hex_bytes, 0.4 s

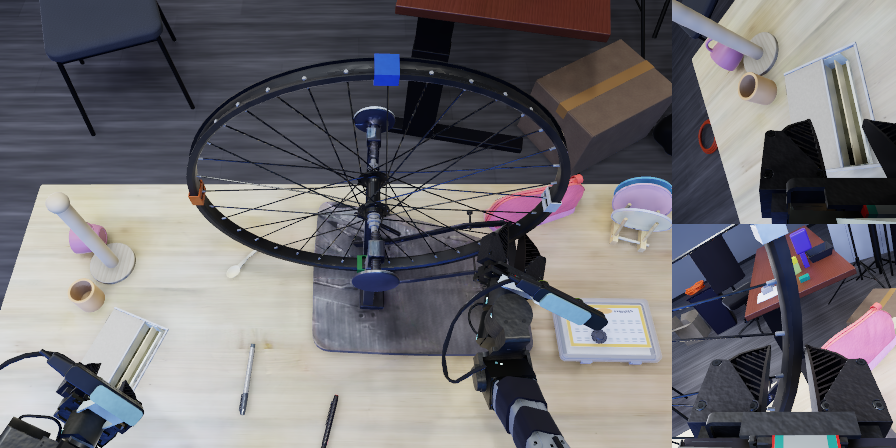R 292 854 447, 31 -2 95, 88 40 -27, 35. L -422 972 231, 0 56 83, 68 61 -41, 54. Camera 1117, -2 88 48, 100 3 0

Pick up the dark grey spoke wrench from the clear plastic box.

7F27FC7AB800800800A078008008008008008006EB
